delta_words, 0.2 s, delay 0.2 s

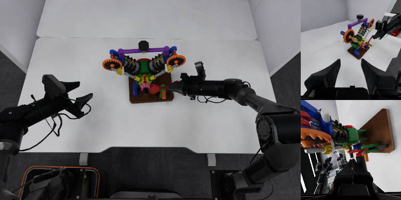R 93 694 348, -88 41 24, 39 91 -13, 0. L -221 612 290, 58 49 65, 74 1 -67, 59. Camera 849, 1 92 39, 100 -2 0

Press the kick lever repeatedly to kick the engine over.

R left 16 up 17 away 1 tipaway 1 L right 0 open 1
